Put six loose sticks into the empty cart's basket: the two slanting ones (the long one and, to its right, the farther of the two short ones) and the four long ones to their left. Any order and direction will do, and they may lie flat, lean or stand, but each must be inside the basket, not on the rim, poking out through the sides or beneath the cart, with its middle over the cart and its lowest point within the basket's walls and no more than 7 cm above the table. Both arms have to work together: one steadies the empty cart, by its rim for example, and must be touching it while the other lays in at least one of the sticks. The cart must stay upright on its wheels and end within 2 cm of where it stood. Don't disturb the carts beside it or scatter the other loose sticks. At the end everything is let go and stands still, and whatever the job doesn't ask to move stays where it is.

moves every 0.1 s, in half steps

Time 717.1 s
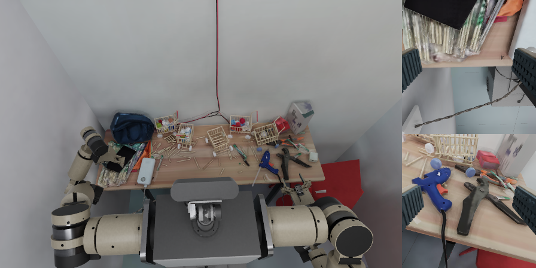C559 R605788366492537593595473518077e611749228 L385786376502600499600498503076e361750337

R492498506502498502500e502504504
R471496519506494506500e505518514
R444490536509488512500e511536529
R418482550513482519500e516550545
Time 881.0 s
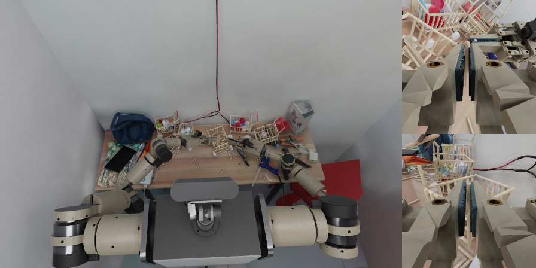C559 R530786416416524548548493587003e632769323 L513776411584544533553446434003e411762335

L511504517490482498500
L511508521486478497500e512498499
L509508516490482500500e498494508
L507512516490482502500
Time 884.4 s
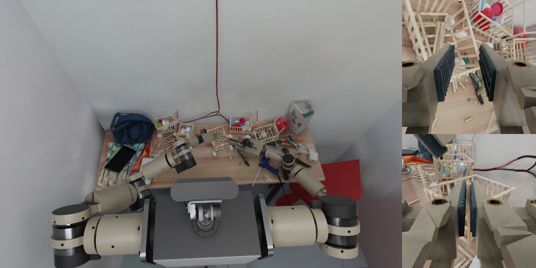C559 R530786416416524548548493587003e632769323 L514777414552569550579438504023e424749342

L479442469502504502500
L481442469
L481444467502504502500
L489468481e491488512
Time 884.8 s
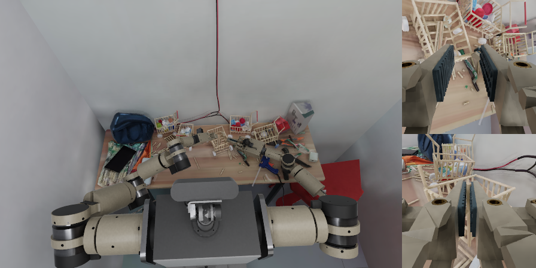C559 R530786416416524548548493587003e632769323 L511767408552570550580439502024e423748343

L498492498e494492508
hold
hold
hold
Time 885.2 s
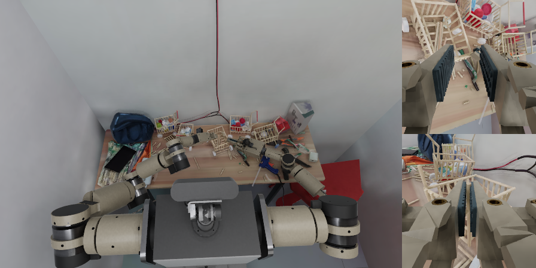C559 R530786416416524548548493587003e632769323 L510766408552569550580440501024e422747344

R500500500500500500517
R500500500500500502517
R500500500500500500512
hold
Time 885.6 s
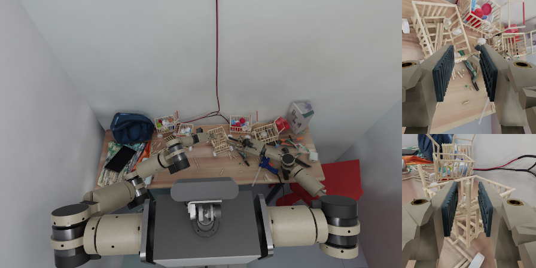C559 R530786415416524548548493587019e632769323 L510766408552569550580439501024e422747344

hold
hold
hold
R508484494500500500510
R514466491500500500510
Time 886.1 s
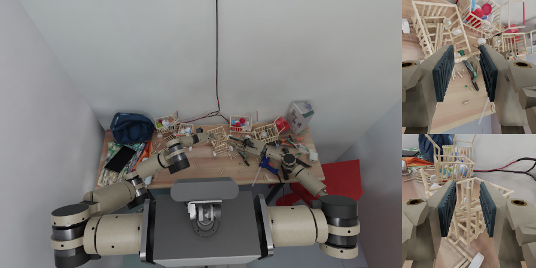C559 R531783415416524548548493588025e635767323 L510766408552569550580439501024e422747344

R529450485500500500507
R541440478
R551436472
R557434469
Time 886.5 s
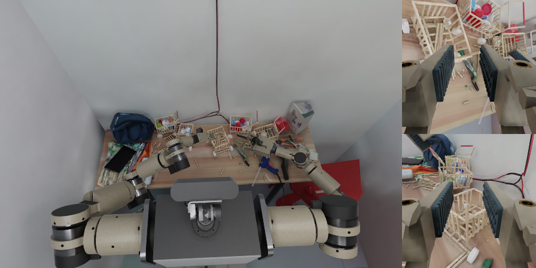C559 R540770409416524548548494588028e646761322 L510766408552569550580439501024e422747344

R535462482
R510492496
hold
hold
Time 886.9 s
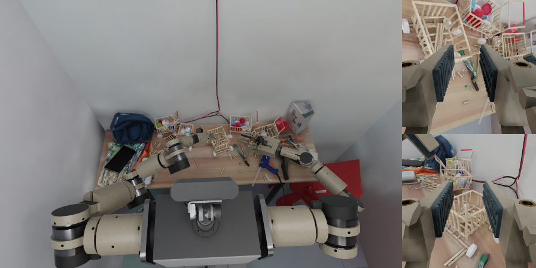C559 R543767408416524548548493587028e650758320 L510766408552569550580439501024e422747344

hold
hold
hold
hold
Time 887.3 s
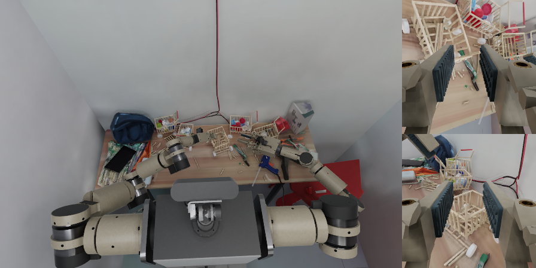C559 R543767408416524548548493587028e650758320 L510766408552569550580439501024e422747344

hold
hold
hold
hold
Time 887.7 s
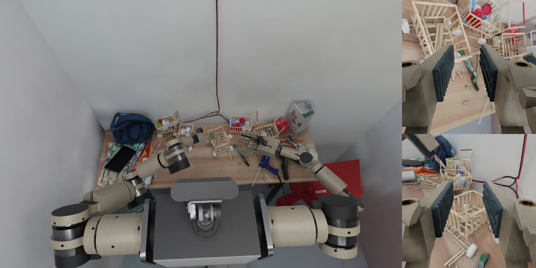C559 R543767408416524548548493587028e650758320 L510766408552569550580439501024e422747344

hold
hold
hold
hold
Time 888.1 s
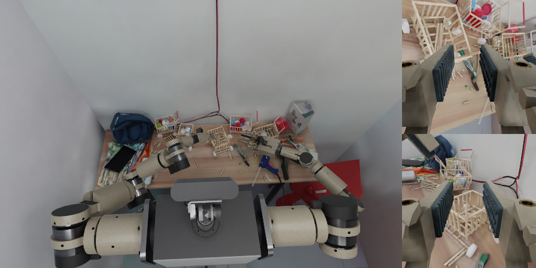C559 R543767408416524548548493587028e650758320 L510766408552569550580439501024e422747344

done
